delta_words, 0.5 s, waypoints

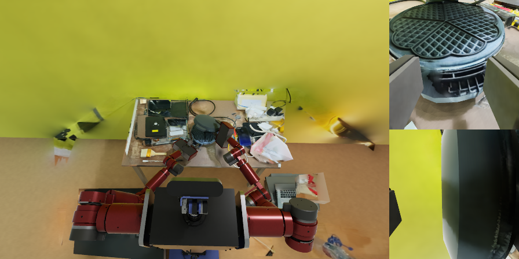R 149 1182 755, -45 38 81, -25 82 -52, 78. L 2 1270 678, 59 45 67, 75 2 -67, 46. Camera 1342, 0 85 53, 100 0 0

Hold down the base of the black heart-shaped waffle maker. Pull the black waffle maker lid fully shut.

R left 22 down 52 near 23 tipaway 7 ccw 11 tipright 22 close 1 L left 61 up 13 away 5 tipnear 4 cw 21 tipleft 30 open 1
